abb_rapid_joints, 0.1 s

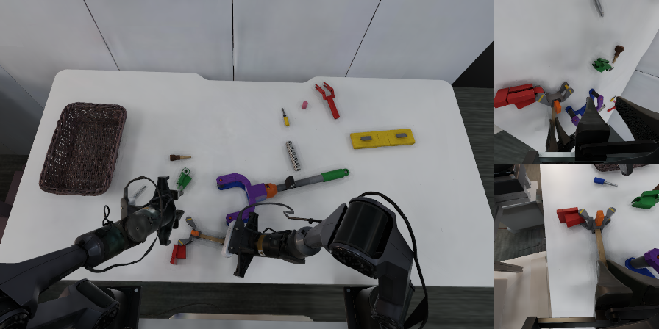R joints 59 118 -32 -15 -36 -2, 154 43 25, 17 69 -71, 97 -25 -1, 9. L joints -32 77 -18 -53 -4 -63, 239 170 112, 52 -28 -81, 84 -1 55, 43. Camera -9 15 903, 41 -3 -91, -1 -100 3
T_ROB_R: MoveAbsJ [59.3,117.8,-31.8,-14.7,-35.9,-1.7], vmax, fine, tool0;
T_ROB_R: g_MoveTo 9.2;
T_ROB_L: MoveAbsJ [-32.3,77.4,-18.1,-52.8,-4.3,-62.8], vmax, fine, tool0;
T_ROB_L: g_MoveTo 43.1;

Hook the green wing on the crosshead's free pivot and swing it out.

T_ROB_R: g_MoveTo 0.0;
T_ROB_L: MoveAbsJ [-37.2,85.7,-23.4,-66.2,-15.6,-81.1], vmax, fine, tool0;
